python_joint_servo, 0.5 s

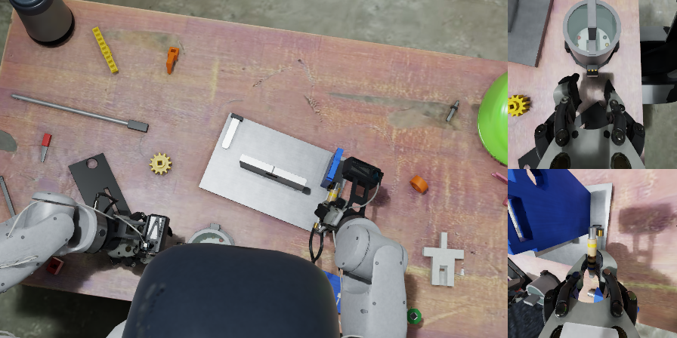R joints -101 -87 82 -112 -72 20 66, 320 -146 50, 39 23 -89, -19 -93 -32, 14. L joints 88 -34 -49 -100 88 -43 4, 197 171 48, -1 -70 -71, -100 1 1, 42. Camera 181 -15 1303, 15 2 -99, 15 -99 0
right.servo_j([-1.766, -1.514, 1.435, -1.963, -1.257, 0.354, 1.150])
right.gripper.move(0.014)
left.servo_j([1.542, -0.585, -0.856, -1.751, 1.534, -0.758, 0.075])
left.gripper.move(0.042)

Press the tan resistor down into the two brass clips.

right.servo_j([-1.769, -1.517, 1.435, -1.927, -1.248, 0.342, 1.117])
right.gripper.move(0.000)
